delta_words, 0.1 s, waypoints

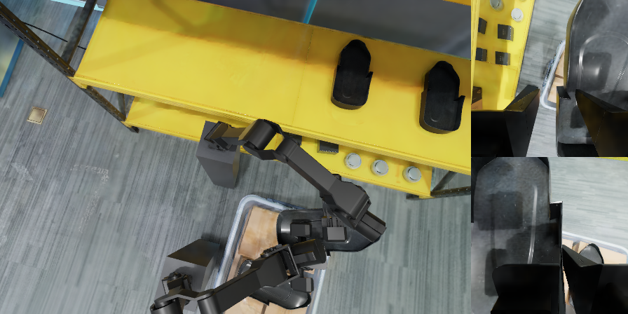R 234 862 -105, 63 78 -3, -4 -1 -100, 1. L 285 833 34, 15 99 2, 1 2 -100, 47. Camera 1003, 0 97 23, 100 0 0

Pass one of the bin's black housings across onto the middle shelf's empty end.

R right 0 tipaway 0 close 1 L right 2 down 5 near 1 tipaway 0 close 1
